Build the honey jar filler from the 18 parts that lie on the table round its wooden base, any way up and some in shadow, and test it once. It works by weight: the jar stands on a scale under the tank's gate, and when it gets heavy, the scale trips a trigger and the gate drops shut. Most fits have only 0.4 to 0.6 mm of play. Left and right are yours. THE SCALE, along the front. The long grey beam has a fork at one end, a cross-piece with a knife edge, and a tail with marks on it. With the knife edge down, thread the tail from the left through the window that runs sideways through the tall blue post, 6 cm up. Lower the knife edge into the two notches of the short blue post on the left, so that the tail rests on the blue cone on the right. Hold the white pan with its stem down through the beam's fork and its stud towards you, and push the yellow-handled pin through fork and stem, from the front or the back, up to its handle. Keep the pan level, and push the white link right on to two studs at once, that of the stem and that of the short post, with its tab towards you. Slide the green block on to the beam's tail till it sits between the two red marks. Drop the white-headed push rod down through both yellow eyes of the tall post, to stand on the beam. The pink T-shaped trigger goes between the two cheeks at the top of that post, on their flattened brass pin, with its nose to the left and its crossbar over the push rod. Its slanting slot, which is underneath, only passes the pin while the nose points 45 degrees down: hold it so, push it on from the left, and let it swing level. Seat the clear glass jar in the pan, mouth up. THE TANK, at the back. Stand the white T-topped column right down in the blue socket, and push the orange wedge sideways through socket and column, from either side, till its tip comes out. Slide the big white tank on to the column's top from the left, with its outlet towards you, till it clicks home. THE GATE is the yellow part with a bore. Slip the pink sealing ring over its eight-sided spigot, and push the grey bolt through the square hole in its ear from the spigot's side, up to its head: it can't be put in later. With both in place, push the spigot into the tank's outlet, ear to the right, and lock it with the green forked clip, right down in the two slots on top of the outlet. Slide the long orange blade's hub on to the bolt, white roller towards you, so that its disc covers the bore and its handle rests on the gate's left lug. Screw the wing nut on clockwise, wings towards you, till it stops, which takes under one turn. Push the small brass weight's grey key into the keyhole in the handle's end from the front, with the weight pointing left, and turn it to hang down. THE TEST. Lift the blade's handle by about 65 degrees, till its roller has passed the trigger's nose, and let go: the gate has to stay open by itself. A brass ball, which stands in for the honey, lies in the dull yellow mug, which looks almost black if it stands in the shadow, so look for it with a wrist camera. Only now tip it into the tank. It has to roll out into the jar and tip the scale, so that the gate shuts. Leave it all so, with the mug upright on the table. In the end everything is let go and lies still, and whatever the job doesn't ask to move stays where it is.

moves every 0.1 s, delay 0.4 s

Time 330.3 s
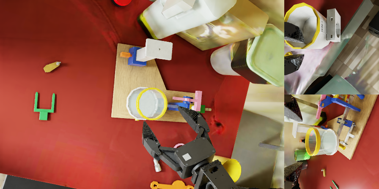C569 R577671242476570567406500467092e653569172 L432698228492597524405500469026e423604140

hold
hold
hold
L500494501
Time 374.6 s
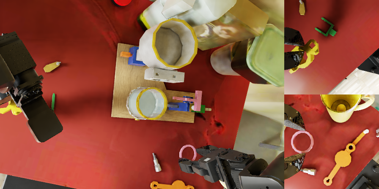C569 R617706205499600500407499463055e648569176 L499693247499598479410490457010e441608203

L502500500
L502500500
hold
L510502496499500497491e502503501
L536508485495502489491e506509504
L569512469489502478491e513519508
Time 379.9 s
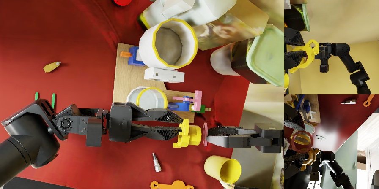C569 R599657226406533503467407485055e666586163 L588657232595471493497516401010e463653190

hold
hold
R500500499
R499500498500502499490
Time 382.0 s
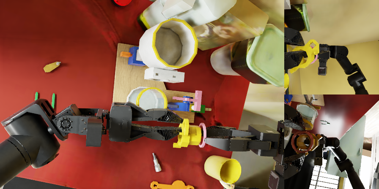C569 R596655226405529507470406483055e669588160 L588657232595471493497516401010e463653190

R497500500
R497501500
R497501500
R497501500
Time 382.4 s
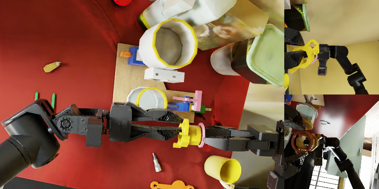C569 R595656226405529507470406483055e669588160 L588657232595471493497516401010e463653190

R496501500
R496501500
R496500500
R496501500
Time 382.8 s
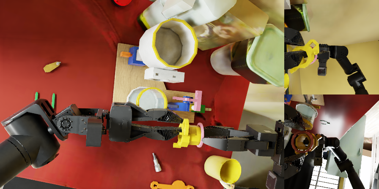C569 R594656226405529507470406483055e669589160 L588657232595471493497516401010e463653190

R496501500
R496501500
R497501500
R497501500
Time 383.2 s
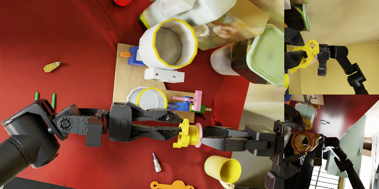C569 R594656226405529507470406483055e669589160 L588657232595471493497516401010e463653190

R497501500
R496501500
R496501500
R496501500
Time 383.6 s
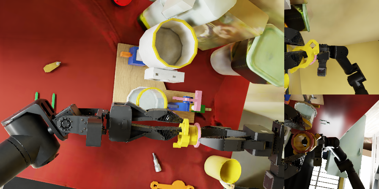C569 R593656226405529507470406483055e669589160 L588657232595471493497516401010e463653190

R497501500
R496501500
R496501500
R496501500
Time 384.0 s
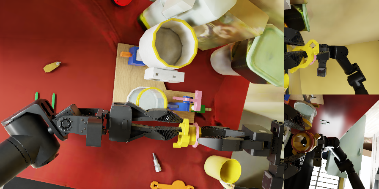C569 R592657226405529507470406483055e669589161 L588657232595471493497516401010e463653190

R497501500
R496501500
R497501500
R497501500
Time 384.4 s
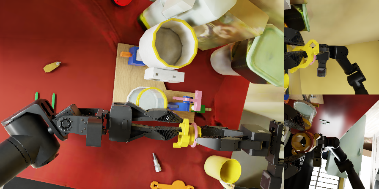C569 R591657226405529507470406483055e668589161 L588657232595471493497516401010e463653190

R497501500
R496501500
R496501500
R496501500
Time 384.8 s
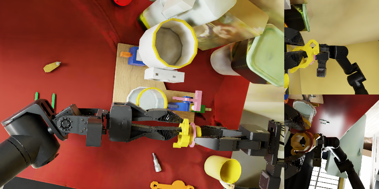C569 R590657226405529507470406483055e668589161 L588657232595471493497516401010e463653190

R496501500
R496501500
R497501500
R498500500
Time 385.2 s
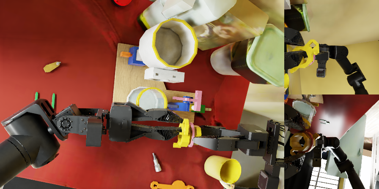C569 R589658226405529507470406483055e668589161 L588657232595471493497516401010e463653190

hold
hold
hold
hold
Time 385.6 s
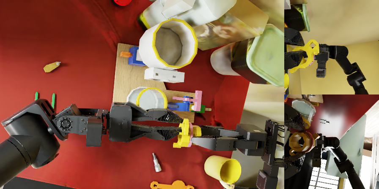C569 R589658226405529507470406483055e668589162 L588657232595471493497516401010e463653190

hold
R499500500500500500514
R499500500500500500508
R499500500500500500507
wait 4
